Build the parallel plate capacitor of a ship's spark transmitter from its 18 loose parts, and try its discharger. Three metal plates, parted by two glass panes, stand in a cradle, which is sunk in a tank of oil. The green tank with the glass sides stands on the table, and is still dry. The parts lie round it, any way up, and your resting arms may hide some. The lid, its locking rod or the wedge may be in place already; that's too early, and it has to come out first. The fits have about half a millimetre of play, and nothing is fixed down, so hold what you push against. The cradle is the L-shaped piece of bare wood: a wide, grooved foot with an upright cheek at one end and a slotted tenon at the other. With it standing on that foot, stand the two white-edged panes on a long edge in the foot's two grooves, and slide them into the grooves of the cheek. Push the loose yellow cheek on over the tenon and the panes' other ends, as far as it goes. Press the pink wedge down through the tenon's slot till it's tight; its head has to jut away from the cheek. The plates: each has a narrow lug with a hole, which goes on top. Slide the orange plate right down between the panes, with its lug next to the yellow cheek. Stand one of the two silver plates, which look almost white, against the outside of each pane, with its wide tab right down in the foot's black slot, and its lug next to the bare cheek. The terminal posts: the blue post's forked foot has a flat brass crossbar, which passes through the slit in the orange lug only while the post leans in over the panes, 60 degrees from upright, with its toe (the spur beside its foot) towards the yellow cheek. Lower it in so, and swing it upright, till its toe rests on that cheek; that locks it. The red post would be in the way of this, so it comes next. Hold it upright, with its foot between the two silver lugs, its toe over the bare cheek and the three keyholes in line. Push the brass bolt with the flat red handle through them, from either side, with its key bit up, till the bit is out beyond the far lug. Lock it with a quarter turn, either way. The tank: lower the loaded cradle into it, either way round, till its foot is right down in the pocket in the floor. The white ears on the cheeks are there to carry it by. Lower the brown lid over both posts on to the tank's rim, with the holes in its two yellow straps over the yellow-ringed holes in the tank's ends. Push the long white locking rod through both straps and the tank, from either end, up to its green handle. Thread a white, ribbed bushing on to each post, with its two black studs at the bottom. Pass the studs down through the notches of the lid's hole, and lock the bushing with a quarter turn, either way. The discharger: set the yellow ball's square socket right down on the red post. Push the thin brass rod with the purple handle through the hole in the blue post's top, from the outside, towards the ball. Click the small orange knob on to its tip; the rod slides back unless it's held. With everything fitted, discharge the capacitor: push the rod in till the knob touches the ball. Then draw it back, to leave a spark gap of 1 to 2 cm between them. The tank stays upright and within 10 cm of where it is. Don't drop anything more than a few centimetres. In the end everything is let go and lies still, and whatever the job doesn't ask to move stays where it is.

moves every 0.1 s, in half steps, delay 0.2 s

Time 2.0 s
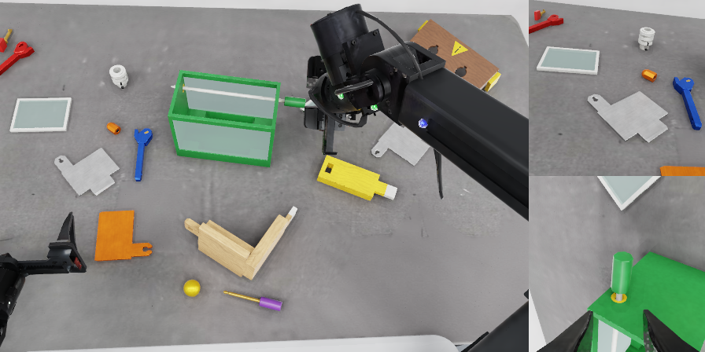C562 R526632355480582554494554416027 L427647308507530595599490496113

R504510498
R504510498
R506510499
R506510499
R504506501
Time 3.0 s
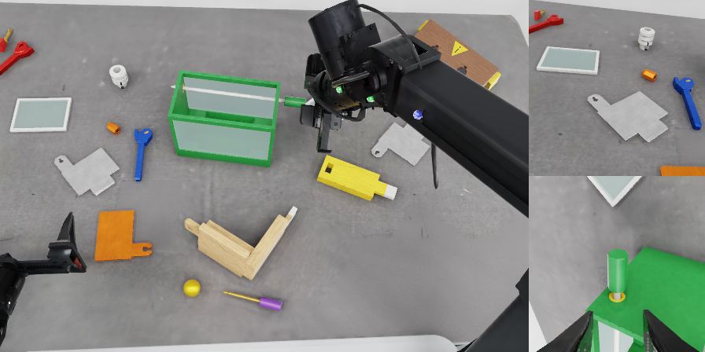C562 R526633355481583552492551414027 L427647308507530595599490496113

R498514506
R497526515
R493540524
R491540528
R490534525
R491520516
R491516513
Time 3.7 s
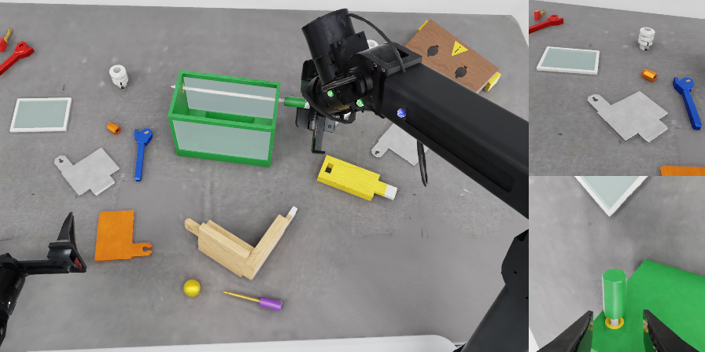C562 R525642360482584551491550414027 L427647308507530595599490496113

R492516512
R492516512
R493514510
R492512509
R492510509
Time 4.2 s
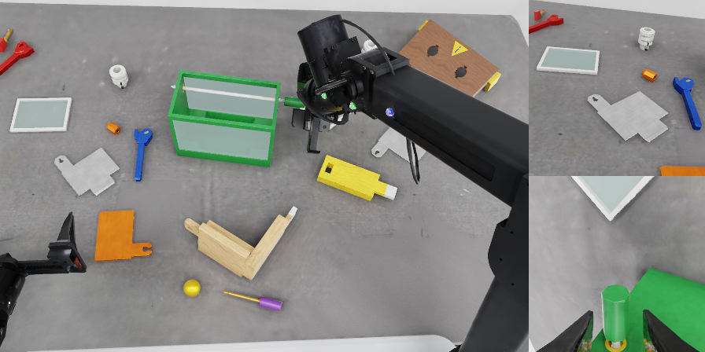C562 R525646362482584551491551414027 L427647308507530595599490496113

R492512509
R492508509
R494504505501498503474
R495500504501498503474
R496500499501498503485
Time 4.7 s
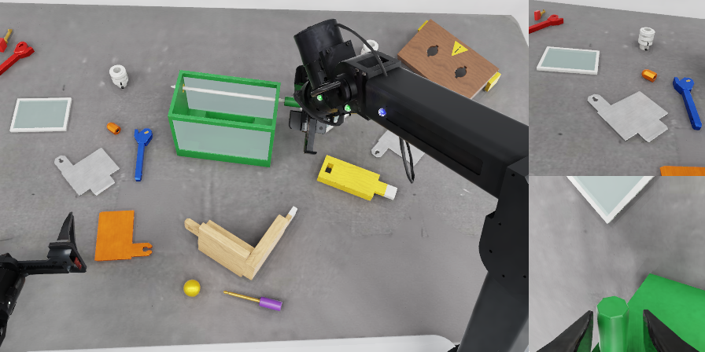C562 R524648363482584552491551414017 L427647308507530595599490496113

R496500499501498503485
R496500499501498503485
R496500499
R496500499
R496498499
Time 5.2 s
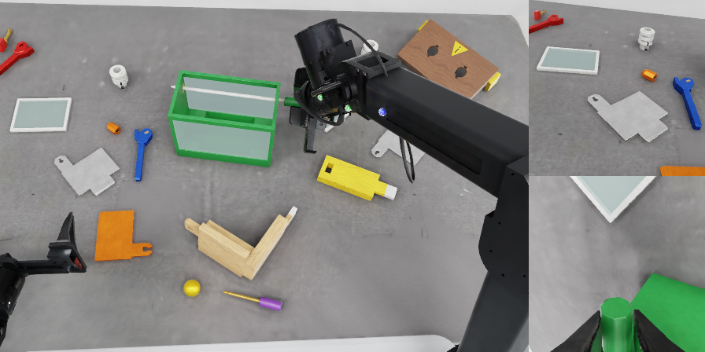C562 R524648363481584552491551414017 L427647308507530595599490496113

R496498499
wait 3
R500500500
R504500501
R518500498
R532500495
R558500494
R573500492499502494490
R582500490500502493490
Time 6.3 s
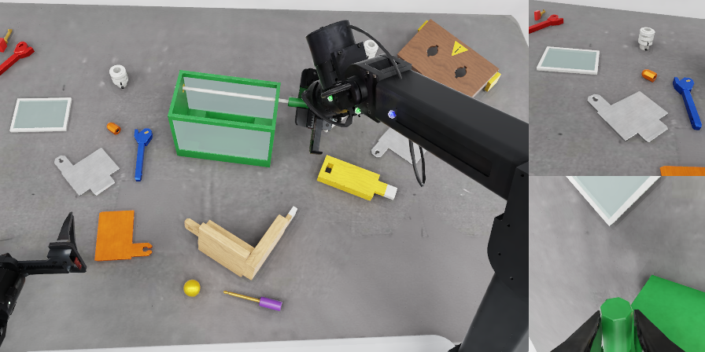C562 R528648363478583551490550414017 L427647308507530595599490496113

R583500492502502494490
R586500491502500494490
R586498491502500494490
R585498493502500494490
R583498492
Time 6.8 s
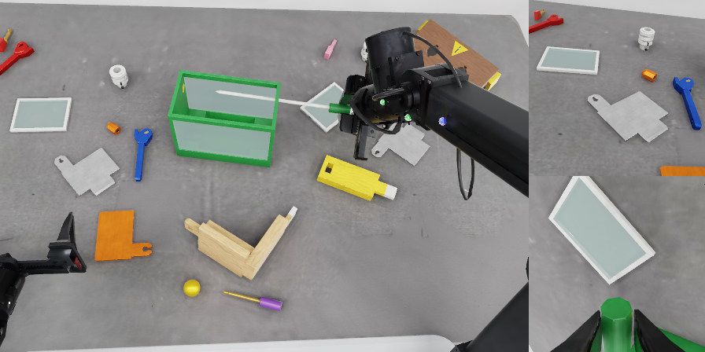C562 R548649360479583551489550414017 L427647308507530595599490496113

R583498492
R583496492502500494490
R587498487499504494490
R591500485497508498490
R599510476489522502490
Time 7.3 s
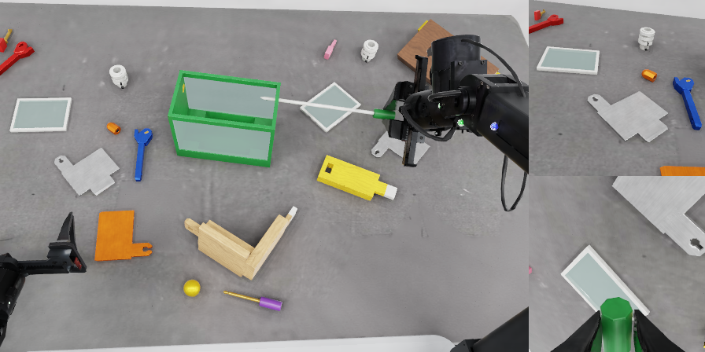C562 R567649358479583551488550414016 L427647308507530595599490496113

R603518466482532505490
R609530451470548511490
R614536443464560517490
R616542437460568519490
R615540435460572519490
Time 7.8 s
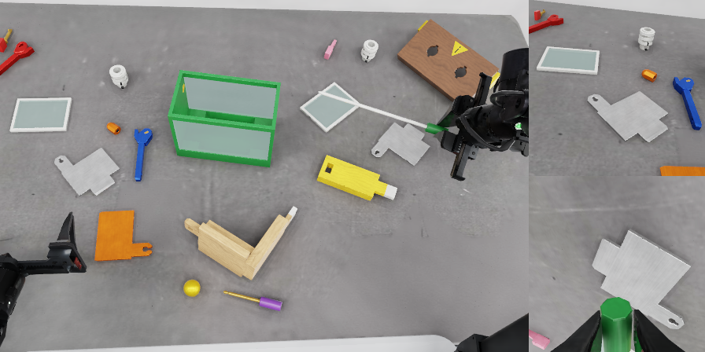C562 R592653350486589543459534415016 L427647308507530595599490496113

R603542438463566518490
R594544441464560517490
R568544454472544512490
R547542464477532509490
R524536475486518503490
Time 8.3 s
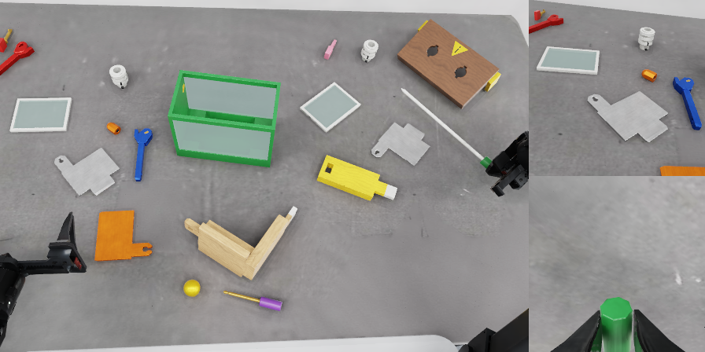C562 R615663338489596525420506441016 L427647308507530595599490496113

R511532484491508499490
R507522490494504498490
R507514493495502497490
R506506492495502497490
R504504491495502497490
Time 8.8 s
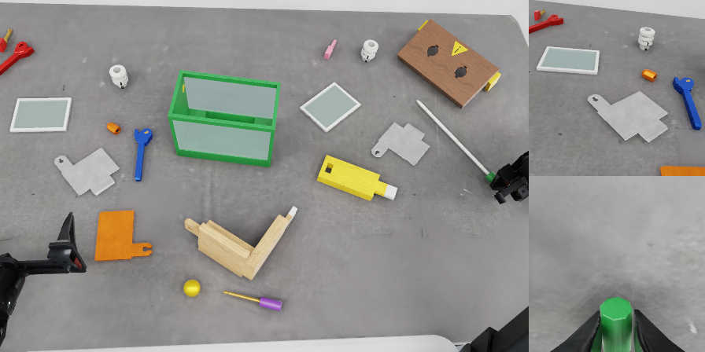C562 R617669336487597522416501446016 L427647308507530595599490496113

R504504491494502498490
R504502491494502498490
R506502492494502498490
R503502492495502497490
R502502494
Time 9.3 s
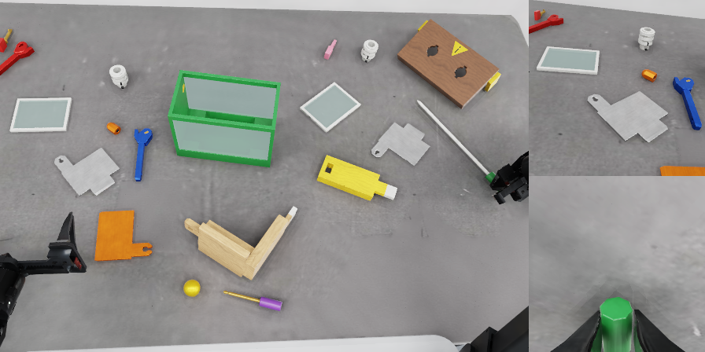C562 R618670336488597522416502446016 L427647308507530595599490496113

hold
hold
hold
R500500500500500500516
R500500500500500500516
R500500500500500500512
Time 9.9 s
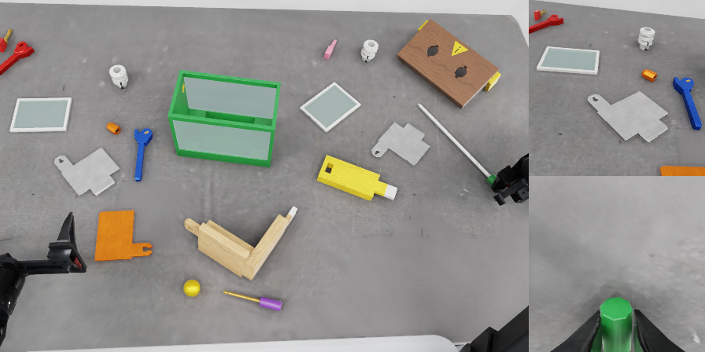C562 R618670336489597520415502447018 L427647308507530595599490496113

hold
hold
hold
hold
R500492500
